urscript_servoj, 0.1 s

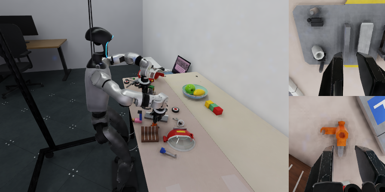R joints -64 -69 60 41 3 -41 80, 280 -260 38, -6 14 -99, 87 49 2, 25. L joints -106 23 -95 35 45 -78 -29, 277 17 55, 1 1 -100, 70 72 1, 18. Camera 69 -845 587, 20 83 -53, 97 -23 0
servoj([-1.1123, -1.1969, 1.0479, 0.7177, 0.0563, -0.7224, 1.3930]) # right
rq_move(176) # right
servoj([-1.8524, 0.4092, -1.6652, 0.6035, 0.7780, -1.3586, -0.5025]) # left
rq_move(200) # left

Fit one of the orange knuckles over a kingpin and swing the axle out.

servoj([-1.0899, -1.1773, 1.0587, 0.7270, 0.0200, -0.7183, 1.3500]) # right
rq_move(175) # right
rq_move(198) # left
